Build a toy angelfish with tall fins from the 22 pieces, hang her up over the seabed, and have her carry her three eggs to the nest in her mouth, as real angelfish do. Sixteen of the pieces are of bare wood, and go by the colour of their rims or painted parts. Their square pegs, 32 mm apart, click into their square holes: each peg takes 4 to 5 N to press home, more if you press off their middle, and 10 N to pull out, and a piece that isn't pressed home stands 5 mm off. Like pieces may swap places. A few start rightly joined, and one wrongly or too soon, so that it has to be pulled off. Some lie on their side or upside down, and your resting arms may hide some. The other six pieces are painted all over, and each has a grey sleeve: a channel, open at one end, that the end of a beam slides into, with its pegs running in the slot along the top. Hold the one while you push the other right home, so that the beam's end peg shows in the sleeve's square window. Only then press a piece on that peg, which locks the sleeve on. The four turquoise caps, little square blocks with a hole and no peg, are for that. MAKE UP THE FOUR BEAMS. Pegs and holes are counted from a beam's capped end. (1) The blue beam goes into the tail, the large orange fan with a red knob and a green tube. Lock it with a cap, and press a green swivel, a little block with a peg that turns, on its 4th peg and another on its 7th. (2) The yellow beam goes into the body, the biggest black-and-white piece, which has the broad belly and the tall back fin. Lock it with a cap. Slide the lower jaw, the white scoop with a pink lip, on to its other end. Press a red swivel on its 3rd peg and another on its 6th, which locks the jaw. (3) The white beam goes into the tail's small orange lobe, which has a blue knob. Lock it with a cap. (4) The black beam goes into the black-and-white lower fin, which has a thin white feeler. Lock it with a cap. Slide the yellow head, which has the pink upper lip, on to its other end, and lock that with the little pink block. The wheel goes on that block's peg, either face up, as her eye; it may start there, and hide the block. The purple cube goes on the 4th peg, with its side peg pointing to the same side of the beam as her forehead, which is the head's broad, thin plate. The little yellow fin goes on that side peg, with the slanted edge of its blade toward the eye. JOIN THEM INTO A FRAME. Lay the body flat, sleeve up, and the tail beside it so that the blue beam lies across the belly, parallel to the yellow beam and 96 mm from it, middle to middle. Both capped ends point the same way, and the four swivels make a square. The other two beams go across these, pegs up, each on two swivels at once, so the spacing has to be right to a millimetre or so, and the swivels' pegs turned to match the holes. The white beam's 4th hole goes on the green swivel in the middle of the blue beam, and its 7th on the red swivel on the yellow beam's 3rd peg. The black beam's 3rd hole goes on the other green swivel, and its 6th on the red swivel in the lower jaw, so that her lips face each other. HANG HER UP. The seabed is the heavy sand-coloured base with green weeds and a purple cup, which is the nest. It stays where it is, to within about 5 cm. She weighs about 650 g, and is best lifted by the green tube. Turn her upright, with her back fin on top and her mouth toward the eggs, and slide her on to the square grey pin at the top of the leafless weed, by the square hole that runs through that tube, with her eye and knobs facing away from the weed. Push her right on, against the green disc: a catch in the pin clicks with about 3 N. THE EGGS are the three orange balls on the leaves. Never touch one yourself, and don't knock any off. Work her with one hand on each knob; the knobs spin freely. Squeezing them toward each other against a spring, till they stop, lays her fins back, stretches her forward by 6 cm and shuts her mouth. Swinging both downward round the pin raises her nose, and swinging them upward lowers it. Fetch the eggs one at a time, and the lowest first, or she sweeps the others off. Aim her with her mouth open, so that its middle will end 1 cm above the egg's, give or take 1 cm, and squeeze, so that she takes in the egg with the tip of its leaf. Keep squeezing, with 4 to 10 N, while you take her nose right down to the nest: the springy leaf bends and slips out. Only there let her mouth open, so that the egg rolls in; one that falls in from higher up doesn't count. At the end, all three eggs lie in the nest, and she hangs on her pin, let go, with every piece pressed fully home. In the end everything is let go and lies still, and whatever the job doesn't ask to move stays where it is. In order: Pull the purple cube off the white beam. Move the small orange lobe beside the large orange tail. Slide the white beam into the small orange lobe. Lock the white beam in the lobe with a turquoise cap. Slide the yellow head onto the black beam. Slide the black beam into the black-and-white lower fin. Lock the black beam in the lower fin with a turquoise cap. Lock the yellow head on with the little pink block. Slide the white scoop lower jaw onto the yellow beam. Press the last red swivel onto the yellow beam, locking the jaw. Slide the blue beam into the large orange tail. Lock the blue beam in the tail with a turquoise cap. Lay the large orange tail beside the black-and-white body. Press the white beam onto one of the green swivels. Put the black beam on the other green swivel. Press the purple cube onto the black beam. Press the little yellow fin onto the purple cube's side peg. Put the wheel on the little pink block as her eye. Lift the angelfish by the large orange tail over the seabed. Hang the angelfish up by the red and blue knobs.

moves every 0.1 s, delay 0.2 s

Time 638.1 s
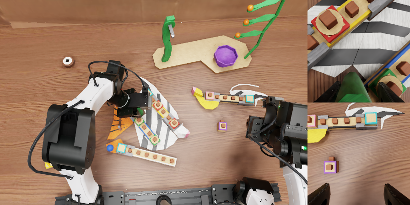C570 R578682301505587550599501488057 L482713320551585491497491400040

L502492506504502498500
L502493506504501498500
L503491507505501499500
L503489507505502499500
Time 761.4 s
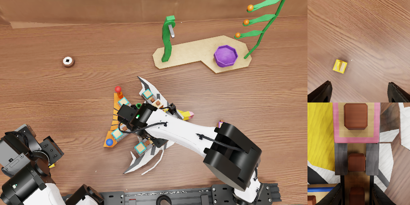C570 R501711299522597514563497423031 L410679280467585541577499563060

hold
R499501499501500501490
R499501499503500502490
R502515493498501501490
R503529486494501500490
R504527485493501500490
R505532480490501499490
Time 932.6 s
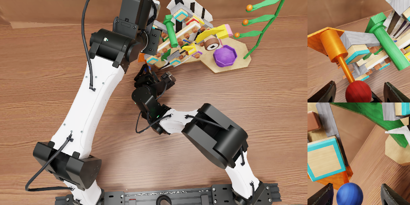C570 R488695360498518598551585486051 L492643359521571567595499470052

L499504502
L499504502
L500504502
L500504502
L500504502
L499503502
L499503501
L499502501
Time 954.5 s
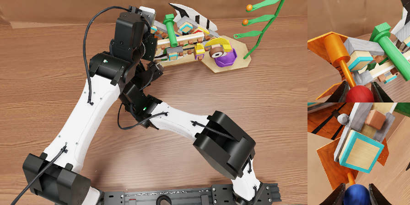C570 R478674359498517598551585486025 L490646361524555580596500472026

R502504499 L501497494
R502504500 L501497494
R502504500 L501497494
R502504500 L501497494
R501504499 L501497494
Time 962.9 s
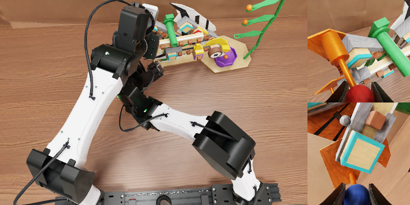C570 R478673359498513599547587489025 L491645360522562575596501472026

R503530499495499495500 L502493500
R503529499495499495500 L502493499
R503529499495499495500 L501494499
R503529499495499495500 L501494499
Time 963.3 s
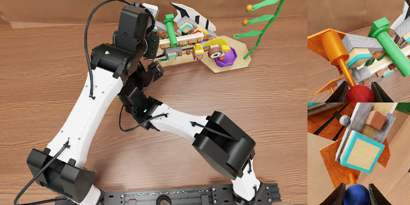C570 R477673359497513599547587489025 L491645360522562575596501472026

R503529499495499495500 L501494499
R503529499495499495500 L501494499
R503527499496499496500 L501494499
R502520499497499497500 L501494499
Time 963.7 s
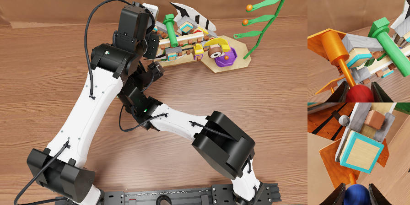C570 R478676359498515599549586488025 L491645360522562575596501472026

R500511499 L501494499
R498503498 L501494499
R498501498 L501494499
R498501498 L501494499
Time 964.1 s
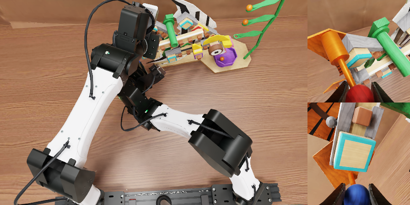C570 R479680359498517598551585486025 L491645360522562575596501472026

R498501498 L501494499
R498501498 L501494499
R498501498 L501494499
R498501498 L501494499
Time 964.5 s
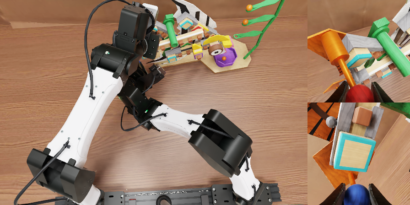C570 R479680359498517598551585486025 L491645360522562575596501472026

R497500498 L501494499
R497500498 L501494499
R497500498 L501494499
R497499498 L501494499
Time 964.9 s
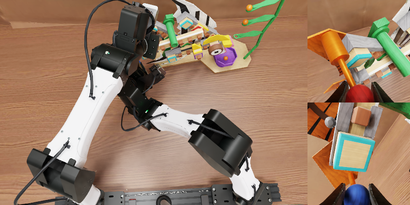C570 R479680359498518598551585486025 L491645360522562575596500472026

R497499498 L501494499
R497499498 L501494499
R497500498 L501494499
R497499498 L501494499
R500507501 L501495501500501499500
R502514503 L501496503
R506521503 L501496503
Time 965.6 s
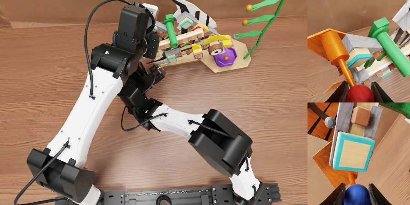C570 R479681359498517599550585487025 L491645360522563575596500472026

R509525503 L500497502499501499500
R511524503 L500498502
R511522503 L500498502
R512520503 L500498502499501499500
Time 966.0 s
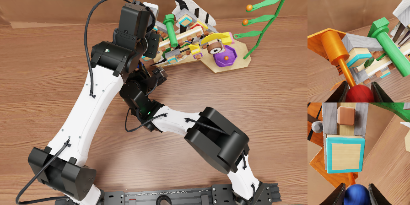C570 R482687360498517599549586486025 L491645360522564574596500472026

R513519503 L500498502
R515517503 L498502502497501500500
R516515504 L495505501496501500500
R515512504 L493508501496501500500
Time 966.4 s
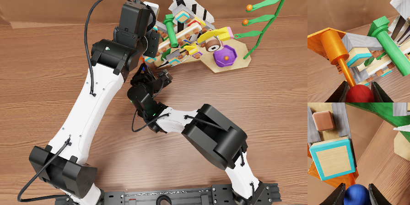C570 R487694361498517599549586486025 L491645360521565573596501472026

R515510503 L494510501496501500500
R517510504 L494511500495501501500
R518510504 L493512501495501501500
R519510504499500497500 L494512502495501501500
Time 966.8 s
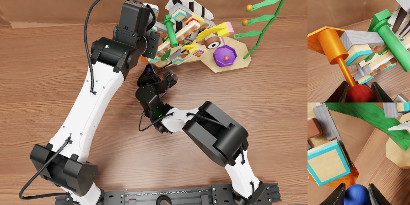C570 R492697362496517598549586487025 L490647359520569569596500472026

R519509504499501497500 L494513502495501501500
R514506503499501497500 L495510502496501501500
R505501502 L495510503
R500498501 L495510503
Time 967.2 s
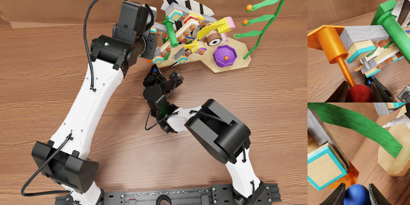C570 R497699363497518598550586486025 L489650359519572566596500472026

R498496500 L495512502
R496494500 L494515501499502500500
R495492500 L493517501
R493491500 L493518501
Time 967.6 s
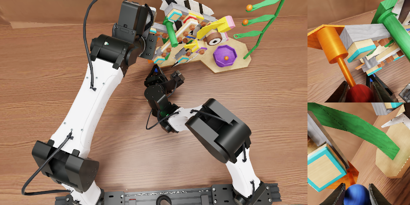C570 R497699363497518598550585486025 L489650359520572566596500472026

R490488500 L494517500
R488486500 L495516500
R487485500 L495514500
R486485499502497501500 L496513501
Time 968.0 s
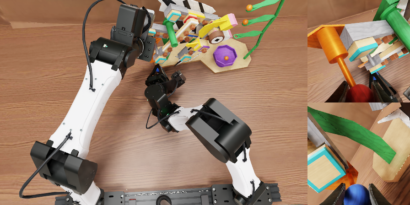C570 R499700364501519598551584483025 L488652359520572566596500471026

R487487499502496501500 L497511501
R488489500502496501500 L497509501
R488489499501496501500 L497508501
R488489499501496501500 L497508501
R488489499502496501500 L497508501
R488489499502496501500 L497508501
R488489499501496501500 L497508501
R488489499501496501500 L497508501
R488489499502496501500 L497508501
R488489499502496501500 L497508501
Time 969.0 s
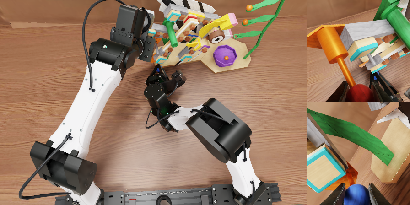C570 R499700364502519598552584483025 L488652359521572566596499471026

R488489499502497501500 L498508500
R488489499502497501500 L498507500
R488489499502497501500 L499506500
R488489499501496501500 L499505500
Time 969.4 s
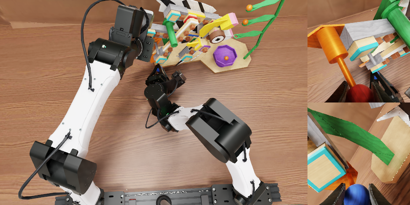C570 R499700364502519598552584483025 L487653359521572566595499470026

R487489499501496502500 L499505500
R487489499502496502500 L499505500
R488489499502497502500 L499505500
R488489499501497501500 L499505500
R488489499502497501500 L499505500
R487489499502496502500 L499504500
R487489499501496502500 L500503500
R486489499501496502500 L500502500
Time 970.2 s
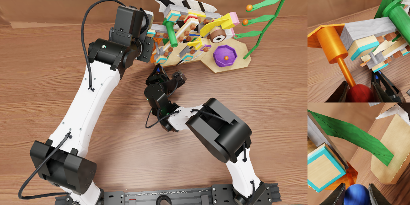C570 R500700364502519598552584483025 L487654359521573565595500470026

R486489499502496502500
R486489499502496502500
R486489499501496502500
R486489499501496502500
R486489499502496502500
R486489499502496502500
R486489499501496502500
R486489499501496502500
R486489499502496502500
R484486498502496502500 L500503500
R481485497501496502500 L500503500501499500500
R479482496501496502500 L499504500
R476479496502495502500 L499503500
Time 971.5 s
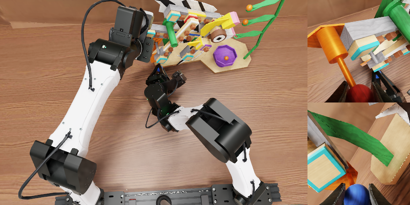C570 R500700364504519598552583482025 L487655359521573565595500470026

R472477496502494503500 L499502500
R469475495502494503500 L499501500
R469475495502493504500 L500500500
R470476495503493505500
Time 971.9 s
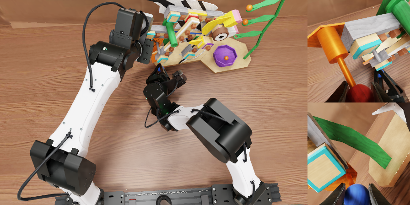C570 R500699364506520598553582480025 L487656359520573566596500470026

R475479496503493505500
R477481497503493504500 L501498500
R479484497503493504500 L501498500
R481486497503493504500 L500498500
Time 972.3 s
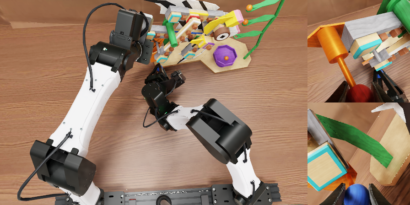C570 R500699364506520598553582480025 L487656359520573566596500471026

R483488497502493504500 L500497500
R484488497502493503500 L500496500
R485489497502494503500 L501496500
R485489497502494503500 L501496500
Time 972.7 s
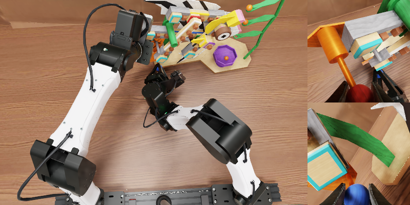C570 R499698364504519598552583482025 L487657359520573565596501471026

R486489497502494502500 L501496500
R486489497502494502500 L500496500
R486489497501495502500 L500496500
R487490497501495502500 L500496500
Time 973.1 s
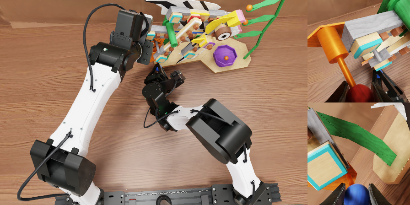C570 R499698364503519598552584482025 L487657359520573565596501471026

R487489497501495502500 L501496500
R487490497501495502500 L501496500
R487490497501495502500 L501496500
R487490497501495502500 L501496500
R487490497501495502500 L501496500
R487489497501495502500 L500496500
R487490497501495502500 L500496500
R487490497501495502500 L500496500
R488490497501496502500 L500496500
R488490497501496502500 L500496500
R484487497501496502500 L501496500
R480484496501496502500 L501496500
R477481496501496502500 L501496500
R474477496502496503500 L500496500
R472475496503496503500 L500497500
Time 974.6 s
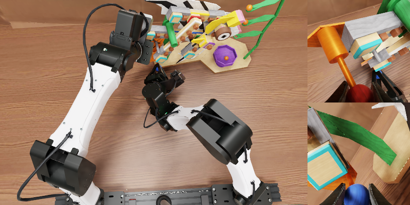C570 R498698363503520598553583481025 L487656359520573566596500471026

R472473496503496503500
R475474497503496504500
R478476497503496504500
R481478498503496504500
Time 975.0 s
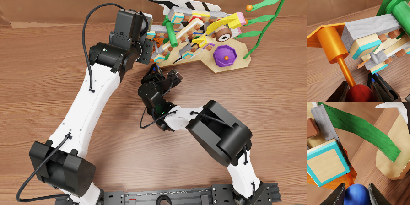C570 R495696363503520598554582482025 L487656359521572566596499471026

R484481499503496504500
R486484499503496504500
R488486499503496504500
R490488499503496504500
R493491500503496504500
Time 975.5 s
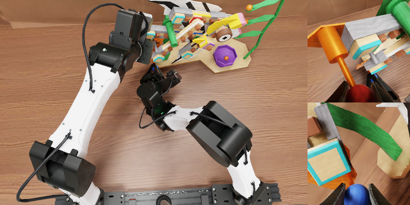C570 R495696363502520598553583482025 L487656359521572566596499471026

R496493500502497503500
R497494500502498502500
R497495500
R498495500
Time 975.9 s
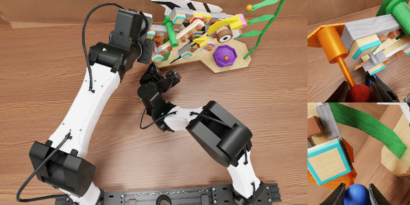C570 R494696363499519598552584484025 L487655359521572566596499471026

R498495500
R498495500
R498495500
R498495500
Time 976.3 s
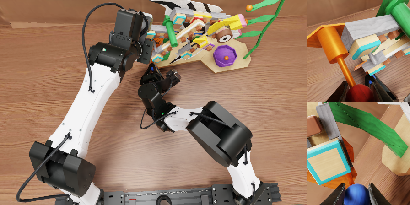C570 R494695362499519598551585485025 L487655359521572566596499471026

R498495500
R499495500
R499495500
R499495500
R499496500
R499496500
R499496500
R500495500 L499503500
R500495500 L499505500
R501494501 L499507500
R501494501 L499509499500500500500
R502494501 L499511499
R502493501 L499512499501500499500
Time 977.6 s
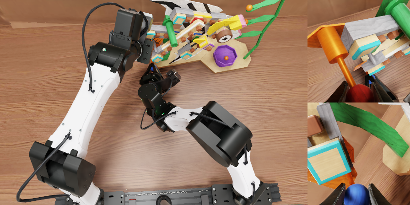C570 R494695363498518598551585485025 L487656359521572566596500471026

R501494500 L499509499
R500494500 L499507499
R499494500 L500505499
R499494500 L500505499
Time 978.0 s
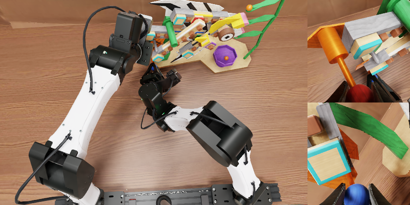C570 R494695363499518598551585485025 L487657359520571567596500471026

R499494500 L500505499
R499494500 L500505499
R499494500 L500505499
R499494500 L500505499
R499494500 L500504499
R499495500 L500503499
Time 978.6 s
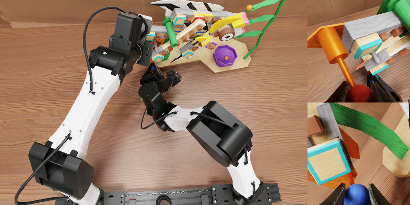C570 R494695363499518598551584485025 L486658359520571568596500471026

R499496500
R500496500
R500496500
R500497500
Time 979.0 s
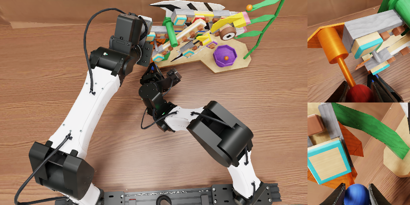C570 R494694363499518598551585485025 L486658359520571567596500471026

R500497500
R500497500
R500497500
R500497500
R500497500
R500497500
R500497500
R501498500
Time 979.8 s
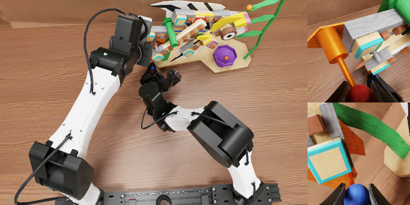C570 R494694363498518598551585486025 L486659359520571567596500471026

R500498500
R501498500
R500497500 L500500500
R499495500 L500502500
R498494500 L500503500
R497492500 L500504500501500500500
R496491500 L500504500
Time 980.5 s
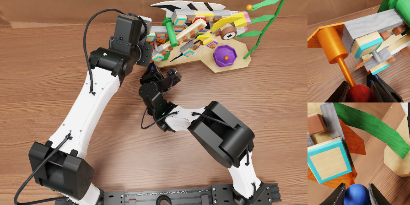C570 R494694362498519598552584485025 L486659359521571567596499471026

R495490500 L500505500
R494489500 L500504500501501500500
R492488500 L500505500
R491487501 L500505500501501501500
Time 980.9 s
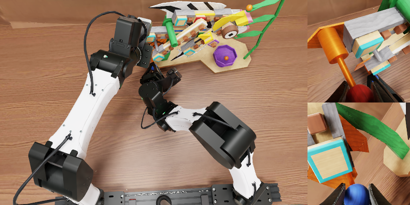C570 R494693362498520598553583484025 L486660359522570568596499471026

R490486501502501502500 L500505500501500501500
R490486501502501502500 L500504500
R490486501503501503500 L500503500
R491488502503501503500 L500503500
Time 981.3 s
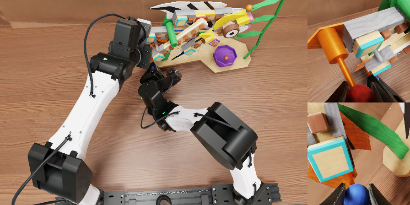C570 R494693362498521598554583484025 L486661359522569569596498471026

R492489502503501503500 L500503500
R492489502503501503500 L500503500
R492489502503501503500 L500503500
R492489502503501503500 L500503500
R492489502503501503500 L499503500
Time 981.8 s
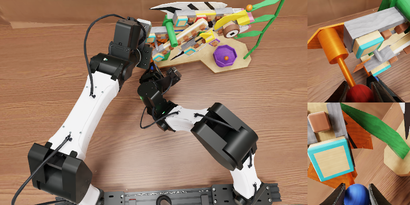C570 R494693362498520598554583484025 L486661359522569569596498471026

R494491502503501503500 L499503500
R498494502502501502500 L499503500
R500497502 L499503500
R501498502 L499502500
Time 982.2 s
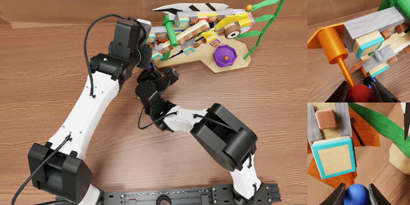C570 R492690362497519598553584485025 L486661359522569569596498471026

R501498502 L499502500
R500498502 L499502500
R500498502 L499502500
R501498502 L499502500
R501498502 L498502501
R501498502 L498502501
R501498502 L498502500
R501498502 L499502500
R498496502 L499501500501500501500
R496494502 L499500500
R497494501
R497496501 L499496500502500500500
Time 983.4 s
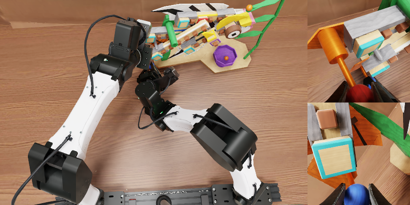C570 R491689362498518598552584486025 L486662359522569569596498471026

R498497501 L499494500503500500500
R496497501 L499492500503500500500
R495496501 L499491500504500500500
R495496501 L499490500504500500500
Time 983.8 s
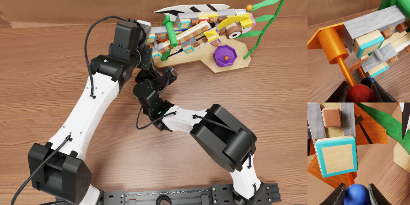C570 R490688362498517598551585486025 L486661359523568570596498471026

R496497501 L499490500504500500500
R497498501 L499491500
L498493500
L498494500
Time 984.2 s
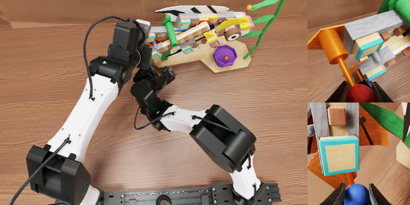C570 R488687361498517599551585486025 L486660359523566572596498471026

L498494500
L499494500
L499494500
L498494500
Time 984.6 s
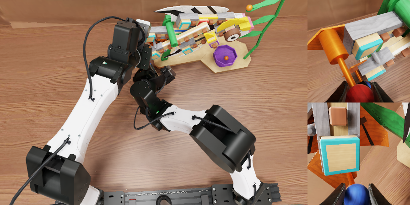C570 R488687361498517598551585486025 L486660359523566572596498471026

L498495500
L499495500
L499495500
L498495500
L498494500
L499495500
R500500500 L499492500
R499499500 L499490501503500500500
R498499500 L499488501504500500500
R497499500 L500486501505500499500
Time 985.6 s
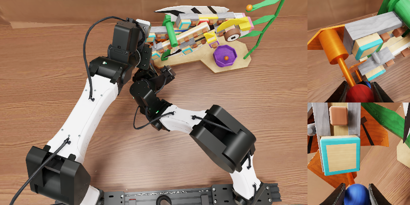C570 R488687361498518598552584486025 L486660359523565572596498471026

R495497499 L500484501505500499500
R493495499 L501483501506500499500
R492494498 L501481501506500499500
R492493498 L502481501507500499500
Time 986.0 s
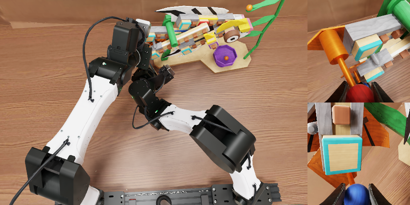C570 R487686362498518598552584486025 L487659359524564573596498471026

R492492497 L502480501507500498500
R491490497 L503479501507500498500
R489488497 L504477501508500498500
R489487497 L504477501508500498500
